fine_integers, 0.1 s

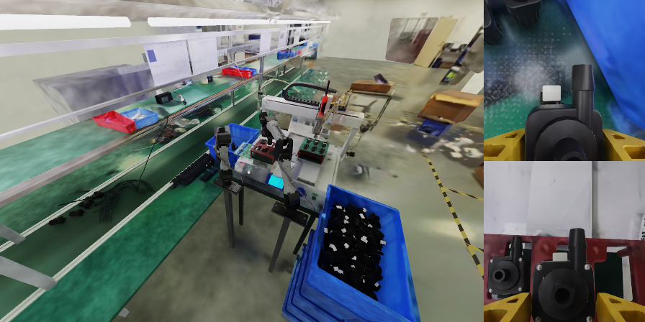R 431 104 366, 61 0 -79, 4 -100 3, 39. L 235 439 146, 32 36 -88, 90 -42 16, 41. Camera -639 -262 1052, 66 38 -64, 50 -87 0
43127,10374,36585,29558,762,10114,3945,23546,43898,14617,-24382,-16195,-7246,4140

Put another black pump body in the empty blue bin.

43581,10557,38148,29416,522,10944,2788,23856,44302,15610,-24331,-16020,-7645,2690
